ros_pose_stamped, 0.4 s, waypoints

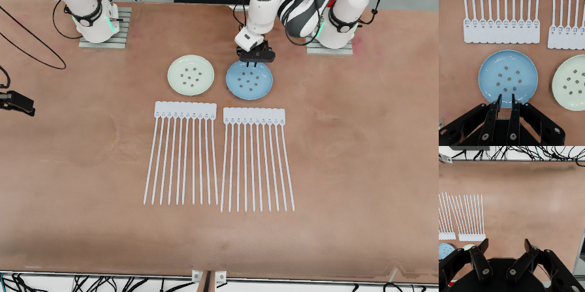R 579 -482 409, -9 0 -100, -3 -100 1, 89. L 194 151 88, 0 -1 -100, -1 -100 1, 28. Camera 860 20 1022, -31 1 -95, -2 100 1
right_pose: {position: {x: 0.5791, y: -0.4819, z: 0.4087}, orientation: {x: 0.999, y: -0.017, z: -0.045, w: 0.002}}
right_gripper: {position: 0.0888}
left_pose: {position: {x: 0.1937, y: 0.1512, z: 0.0878}, orientation: {x: 1.000, y: -0.003, z: 0.001, w: 0.003}}
left_gripper: {position: 0.0276}

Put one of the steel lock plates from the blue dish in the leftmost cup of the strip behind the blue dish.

left_pose: {position: {x: 0.1877, y: 0.1598, z: 0.0518}, orientation: {x: 0.974, y: -0.226, z: -0.015, w: -0.001}}
left_gripper: {position: 0.0268}
